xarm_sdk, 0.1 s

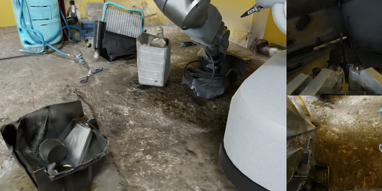R 260 -460 287, 79 13 -61, 15 -99 -2, 101. L 267 -294 61, 9 -63 -77, -13 -77 62, 2. Camera -142 735 527, 55 -68 -48, -77 -64 0
right.set_servo_cartesian([259.5, -460.3, 286.9, -178.4, -52.8, 7.3])
right.set_gripper_position(850)
left.set_servo_cartesian([266.9, -294.1, 60.8, 141.0, -8.5, -2.7])
left.set_gripper_position(19)

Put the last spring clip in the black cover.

right.set_servo_cartesian([259.6, -460.1, 286.8, -178.5, -52.8, 7.4])
left.set_servo_cartesian([263.3, -295.7, 52.7, 141.1, -8.2, -3.0])
left.set_gripper_position(0)
